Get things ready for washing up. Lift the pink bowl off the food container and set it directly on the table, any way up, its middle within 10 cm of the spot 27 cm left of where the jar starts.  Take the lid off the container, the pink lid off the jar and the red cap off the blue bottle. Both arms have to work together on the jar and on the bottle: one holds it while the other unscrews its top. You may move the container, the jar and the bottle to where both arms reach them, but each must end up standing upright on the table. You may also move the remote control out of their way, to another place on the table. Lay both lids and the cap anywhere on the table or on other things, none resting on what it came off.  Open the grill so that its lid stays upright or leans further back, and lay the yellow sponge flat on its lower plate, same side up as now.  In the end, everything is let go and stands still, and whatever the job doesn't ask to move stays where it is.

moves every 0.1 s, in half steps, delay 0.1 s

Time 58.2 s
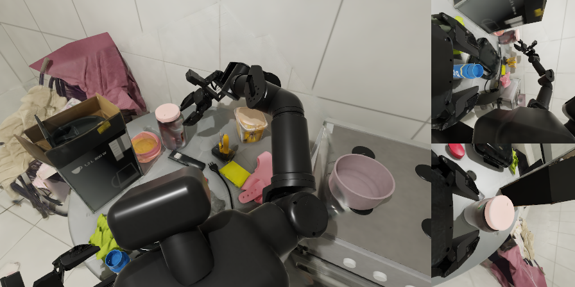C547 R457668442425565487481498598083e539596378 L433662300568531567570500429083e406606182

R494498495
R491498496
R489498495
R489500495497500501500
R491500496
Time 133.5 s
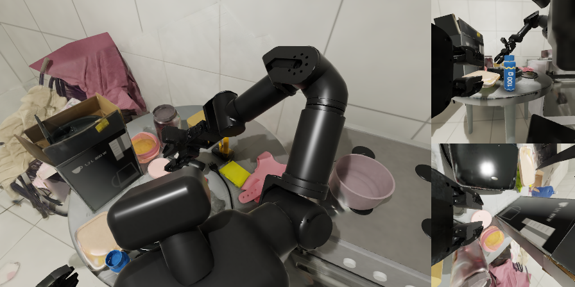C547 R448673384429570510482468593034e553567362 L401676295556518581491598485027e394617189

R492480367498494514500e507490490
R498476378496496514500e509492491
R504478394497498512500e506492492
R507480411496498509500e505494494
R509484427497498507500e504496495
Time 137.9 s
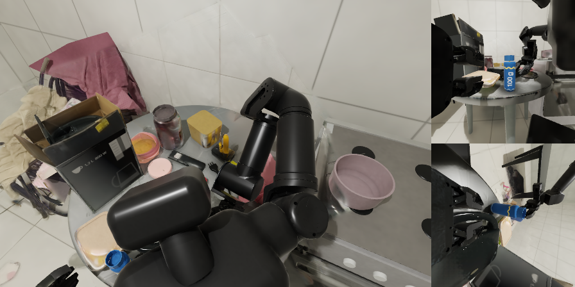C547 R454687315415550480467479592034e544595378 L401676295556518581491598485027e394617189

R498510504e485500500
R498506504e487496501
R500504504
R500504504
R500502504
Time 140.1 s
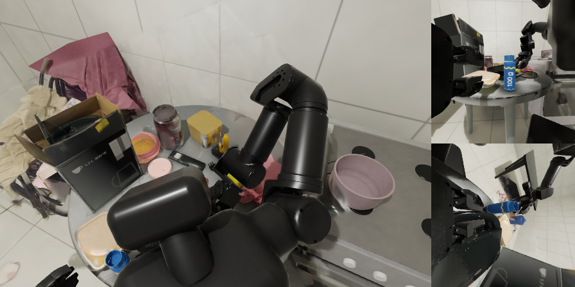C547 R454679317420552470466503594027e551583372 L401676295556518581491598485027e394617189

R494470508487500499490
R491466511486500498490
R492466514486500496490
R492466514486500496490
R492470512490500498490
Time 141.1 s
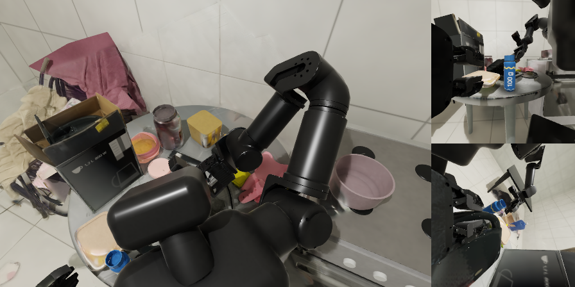C547 R453666321425550456468532589027e557572365 L401676295556518581491598485027e394617189

R490474517490500498490
R488472521488500497490
R487472523488500497490
R487472523488500497490
R489476519490500498490
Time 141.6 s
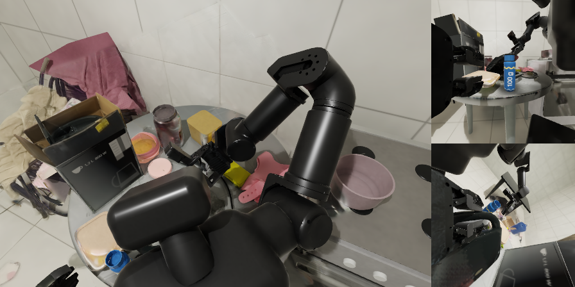C547 R451660325428547449470545584027e558568362 L401676295556518581491598485027e394617189

R488476521490500498490
R487474525488500497490
R487474525488500497490
R487474525487500499490
R487478523489500500490
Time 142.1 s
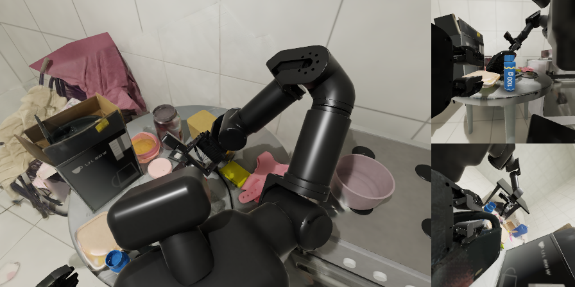C547 R450655329430543443472557578027e556567361 L401676295556518581491598485027e394617189

R487478525490500498490
R486478527488502497490
R485478528488502497490
R487478529486500496490
R487480525490500498490
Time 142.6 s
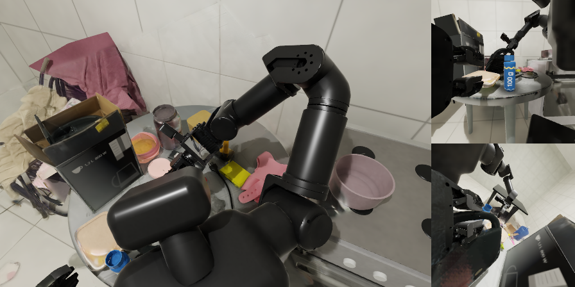C547 R448651334432539438476567570027e553566362 L401676295556518581491598485027e394617189

R486482527490500498490
R485482528487500499490
R484480530486502498490
R483480532486502496490
R486484527490500498490
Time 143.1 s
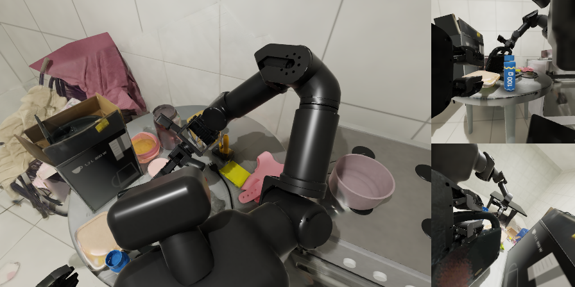C547 R446648339433534433479577560027e548567363 L401676295556518581491598485027e394617189

R486486527490500498490
R486484531488502497490
R485484533486502496490
R485486533486502496490
R486488527488500497490
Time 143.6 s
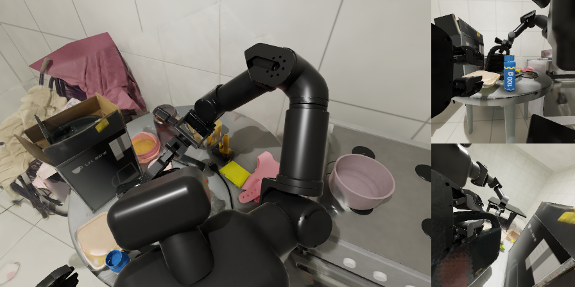C547 R444645345435528430483585550027e542569365 L401676295556518581491598485027e394617189

R486488527488500497490
R484490530487502499490
R485490533486502498490
R485490533486502496490
R486492527488500497490
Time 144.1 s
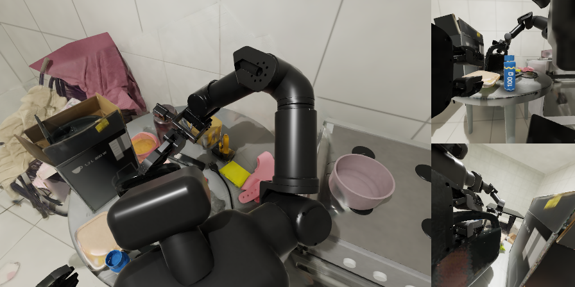C547 R442643351436522426487591538027e535572367 L401676295556518581491598485027e394617189

R488494527490500498490
R488494527490502498490
R486494527490502498490
R487496525490500498490
R487496523490500498490
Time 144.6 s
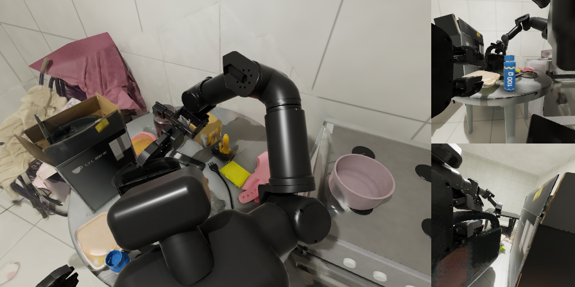C547 R440642357437516424491596528027e528577369 L401676295556518581491598485027e394617189

R490496522492500499490e491526511
R493496516496502500490e500522511
R493496516496502500490
R493498516495500498490
R491498516496500498490
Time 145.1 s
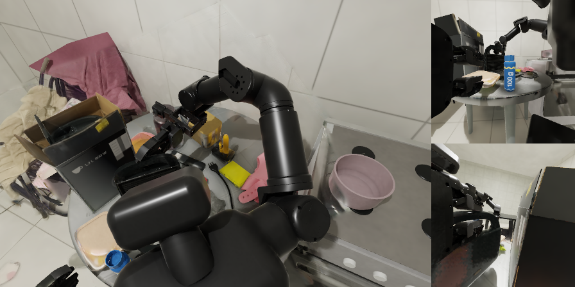C547 R438642361437512423493598521027e525582371 L401676295556518581491598485027e394617189

R493498515496502500490e499520508
R494498513e504522511
R494498513496500500490
R494498513
R495498511498500499490
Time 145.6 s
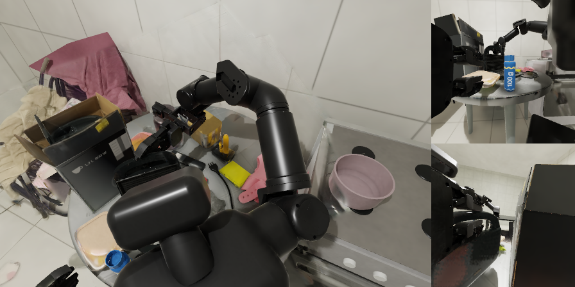C547 R437642363437509423495599516027e523586373 L401676295556518581491598485027e394617189

R495498511497502501490
R494498513496502500490e502522510
R494498513e502526510
R495498511496500500490
R495498511
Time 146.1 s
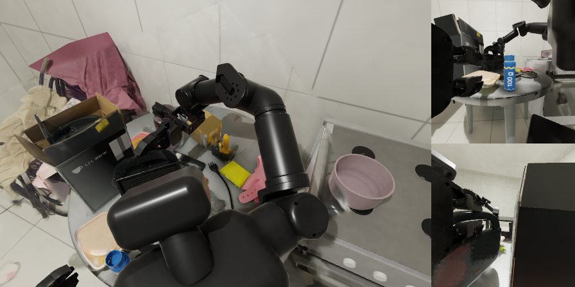C547 R436642365437507423497599512027e522590374 L401676295556518581491598485027e394617189

R493498510496500498490
R494498508
R497498507e508516506
R498496504e512512508
R498496504
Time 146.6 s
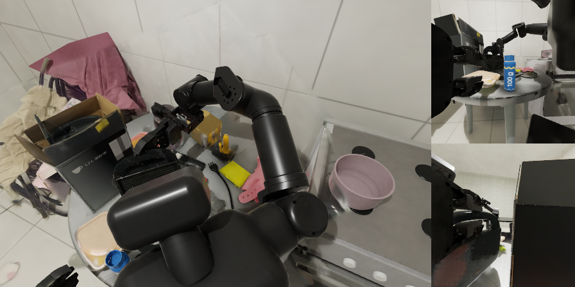C547 R436642366438506422498600510027e520593374 L401676295556518581491598485027e394617189

R498496504
R498496504
R498496504
R499496502
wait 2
R500498500499500502514
R500498500499500502507
R500498500499500502505
hold
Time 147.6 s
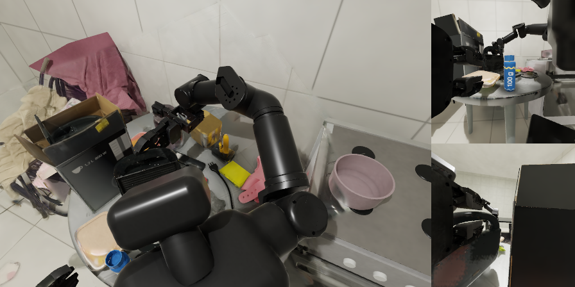C547 R436642367437506422497599510033e521594375 L401676295556518581491598485027e394617189

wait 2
R496504509503500499500
R493508521
R490508526504502500500
R489510528506504501500e496526505
R492510527506504501500e498528505
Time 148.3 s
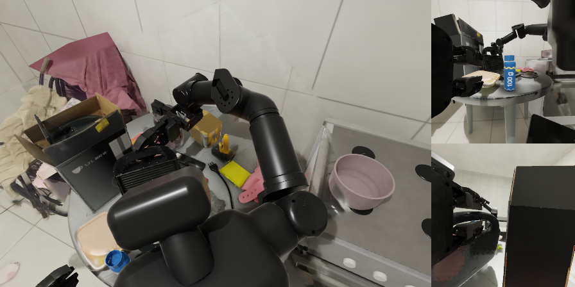C547 R434643371437507423496599512033e518596375 L401676295556518581491598485027e394617189

R490508526
R490508526504504502500
R488510527504506502500
R489508528504506502500
R492506527504506502500
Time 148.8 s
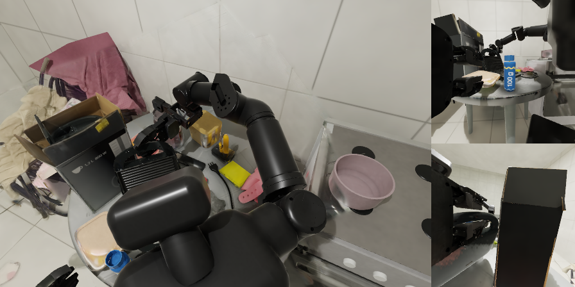C547 R432645377434509426496599516034e516602375 L401676295556518581491598485027e394617189

R493502530504508500500e501522503
R493504530504508500500e501524503
R494498528501508503500
R498500523503508499500
R499500522503508497500
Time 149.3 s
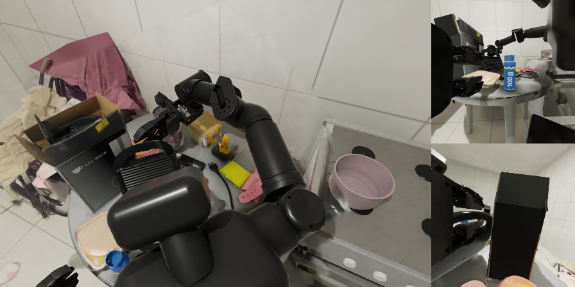C547 R430645384429510430495598518034e516606376 L401676295556518581491598485027e394617189

R500498520503508499500
R500496520503506499500
R502498514
R501502512503504499500
R501504512e514504504
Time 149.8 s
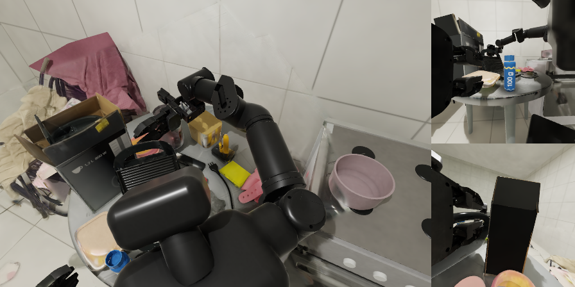C547 R430644388426510434496598520034e516606376 L401676295556518581491598485027e394617189

R503498512503504499500
R500494511
R504496511503504499500
R503500508
R503498508
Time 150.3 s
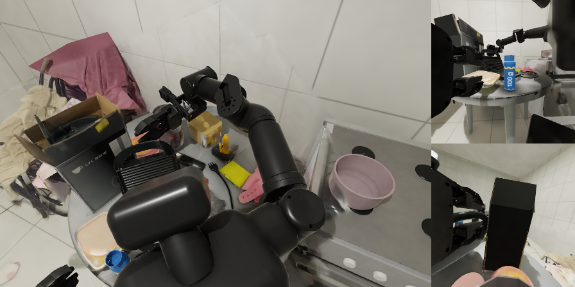C547 R430644390424511437497598522034e518606376 L401676295556518581491598485027e394617189

R501498507503502499500
R500502509
R502498510501504498500
R502500510
R505500509503502499500
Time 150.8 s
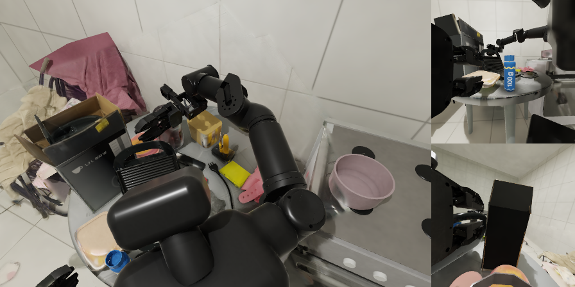C547 R430642392422512438497597522034e518606376 L401676295556518581491598485027e394617189

R503500508
R502498510503502499500
R502500510
R502502505
R502504501e508500501
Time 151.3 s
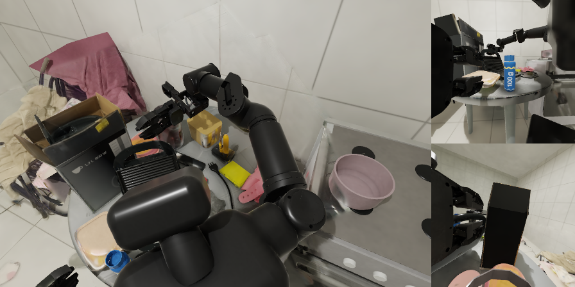C547 R430641394421512439496597523034e518606377 L401676295556518581491598485027e394617189

R500506500e510500502
hold
R502506501e508498501
Re508498501
hold
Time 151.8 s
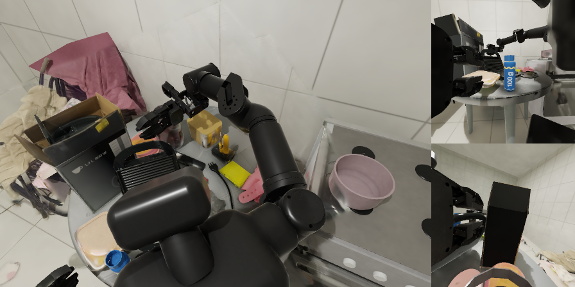C547 R430642394421513439497597524034e518606377 L401676295556518581491598485027e394617189

hold
hold
hold
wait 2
R504500502503502499500e510492502
R511500505508502493500e521478503
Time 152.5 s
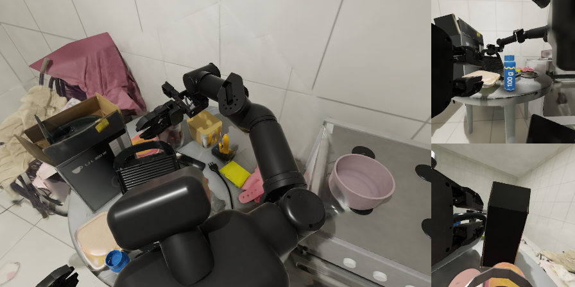C547 R431642394421513440498597524034e519605377 L401676295556518581491598485027e394617189

R526496512516502485500e526458501
R539494515522502479500e538438498
R560496523527506475500e555424494
R578496527530508472500e570414486
R597500528530512468500e579410476
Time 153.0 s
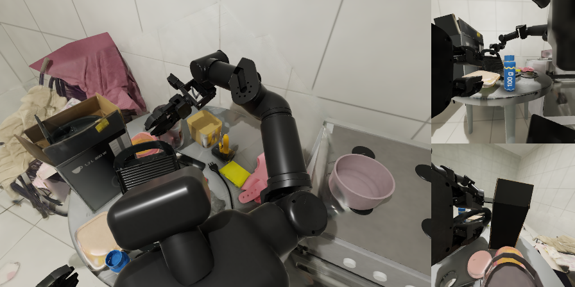C547 R441643398424537447516590540034e529593376 L401676295556518581491598485027e394617189

R609500525527514469500e587410467
R625504519525516470500e596418458
R630508508520520470500e602428450
R628512494516520474500e603440443
R620514477512518479500e599454442
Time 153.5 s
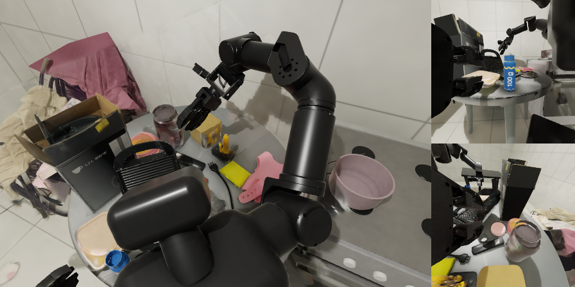C547 R471646404433568470547570554034e552574367 L401676295556518581491598485027e394617189

R606520465506518481500e594470444
R586520456503514484500e583484448
R568520452500510489500e569492454
R549518454499508493500e558498460
R534514463500506496500e542502471
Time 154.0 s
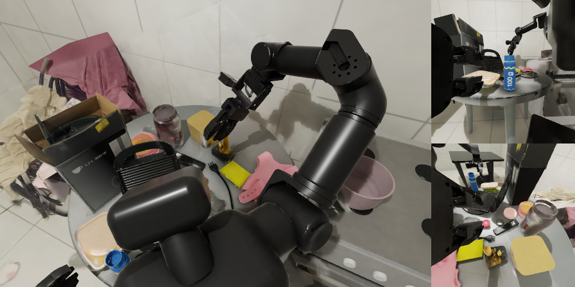C547 R495652394441579481564559549034e573568354 L401676295556518581491598485027e394617189

R517506477e525502483
R504500491e510500493
hold
R497496503
R497496503
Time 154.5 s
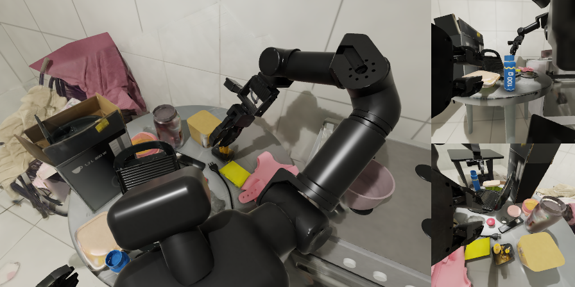C547 R498654390442580482566558548034e578568351 L401676295556518581491598485027e394617189

R498498504
hold
R503508503502500496500e497498501
R516534509509500491500e497498501
R530570516517498481500e498498499
R546596514522498475500e499498497
R552606511526496472500e499496497
R557606506528496471500e500496496
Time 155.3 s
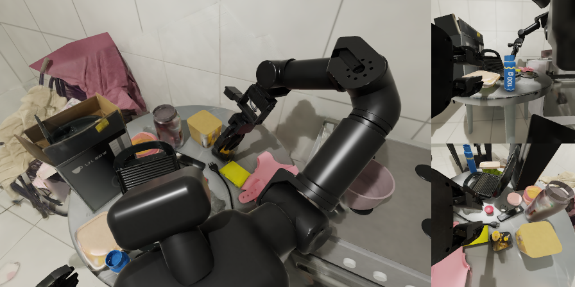C547 R505669395454589495572540556034e578567350 L401676295556518581491598485027e394617189

R553596500529494474500e500496496
R546582490530494478500e501494494
R534566483528494482500e501494494
R522550475523494488500e500496496
R512536473519496493500e500496496
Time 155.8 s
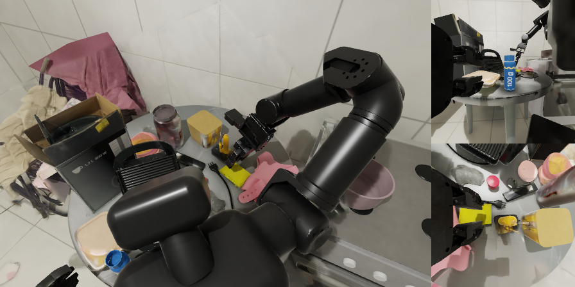C547 R516689397473594520575508566034e578566349 L401676295556518581491598485027e394617189

R507522475513498495500e502498496
R502512481507498499500e501498498
R500504491e501498498
R502502496
hold
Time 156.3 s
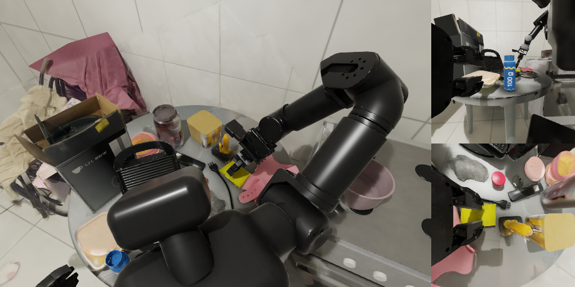C547 R518693393474593528574500567034e578566348 L401676295556518581491598485027e394617189

hold
hold
R500500500500500500540
R500500500500500500540
R500500500500500500540
R500500500500500500523
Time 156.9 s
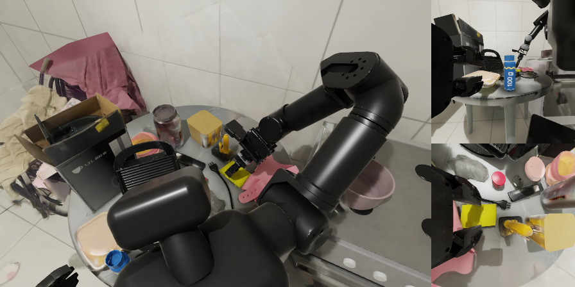C547 R518693393474593528574500567064e578566348 L401676295556518581491598485027e394617189

R500500500500500500512
hold
hold
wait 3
R500508500
R502514501
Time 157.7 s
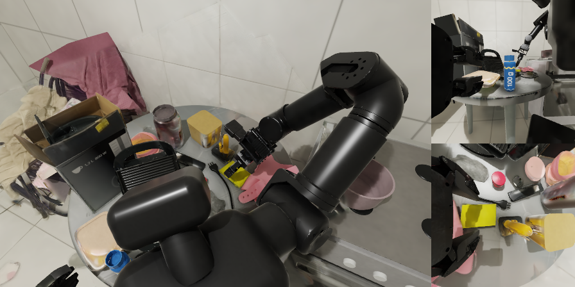C547 R518693393474592528574500567082e578566349 L401676295556518581491598485027e394617189

R501518498
R502514501
R500512500
R499512502
R499512502
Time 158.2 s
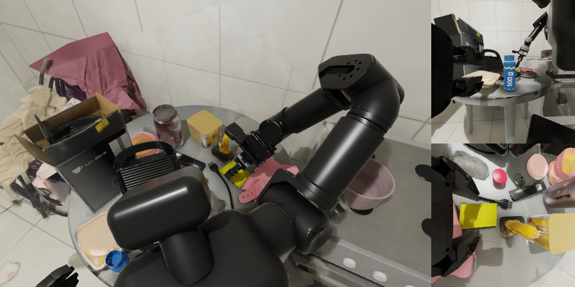C547 R518697393475593528574500567082e578568351 L401676295556518581491598485027e394617189

R499510502
R499510502
R499510502
R499506502
R499506502
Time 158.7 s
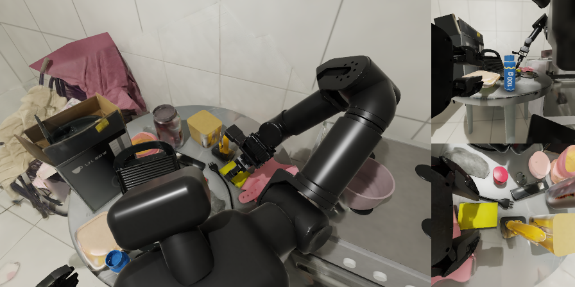C547 R518699393475593528574500567082e578570352 L401676295556518581491598485027e394617189

R499508502
R499510502
R499508502
R499508502
R499510502
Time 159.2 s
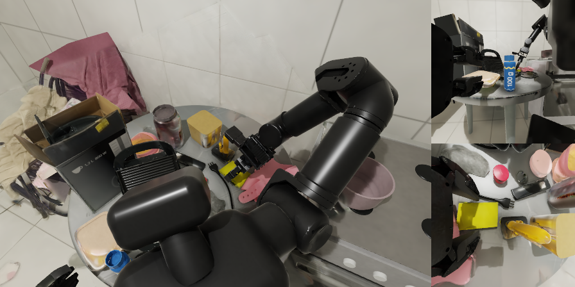C547 R518701393475593528574500567082e578571353 L401676295556518581491598485027e394617189

R499508502
R499504502
hold
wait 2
R499500502500502500494
R500500500500502500494
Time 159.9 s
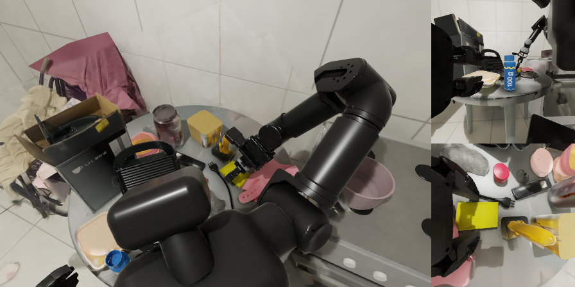C547 R518702393475593528574500567082e578572354 L401676295556518581491598485027e394617189

R500500500500500500494
R500502500500500500488
R501502498500500500488
R500500500500500500488
R500500500500500500488
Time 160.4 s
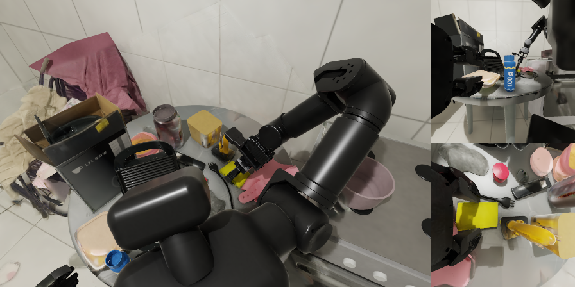C547 R518702393475593528574500567070e578572354 L401676295556518581491598485027e394617189

R500500500500500500488
R500500500500500500488
R500500500500500500494
R500500500500500500494
R500488500500500500494
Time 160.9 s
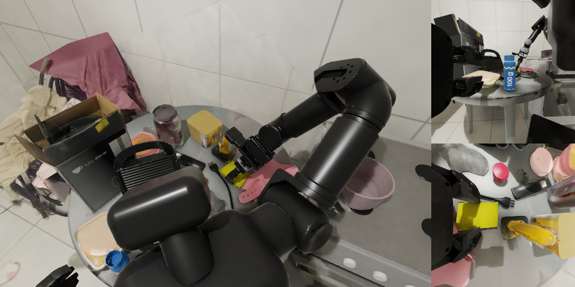C547 R518702393475593528574500567067e578572354 L401676295556518581491598485027e394617189

R500476500500500500504
R501470498
R501480498
R501480498
R502474496
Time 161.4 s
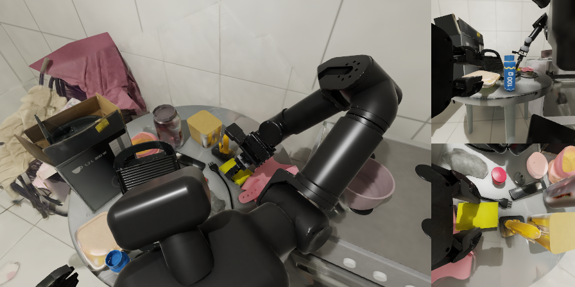C547 R518697393474592528574500567067e578568351 L401676295556518581491598485027e394617189

R500472500
R500486500
R501496498
R500500496
hold
